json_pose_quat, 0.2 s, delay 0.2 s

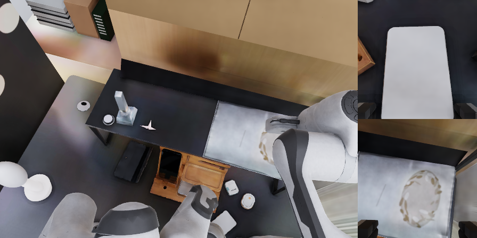R 330 -313 433, 23 -1 -97, -2 -100 0, 78. L 73 -137 19, 19 -19 -96, -76 -65 -2, 75. Camera 8 6 1133, 43 2 -90, 8 -100 1
{"right": {"position": [0.330, -0.313, 0.433], "rotation": [0.002, 0.993, -0.009, 0.118], "gripper": 0.078}, "left": {"position": [0.073, -0.137, 0.019], "rotation": [0.046, 0.899, -0.418, 0.125], "gripper": 0.075}}

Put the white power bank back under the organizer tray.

{"left": {"position": [0.071, -0.140, 0.019], "rotation": [0.053, 0.904, -0.406, 0.125], "gripper": 0.078}}
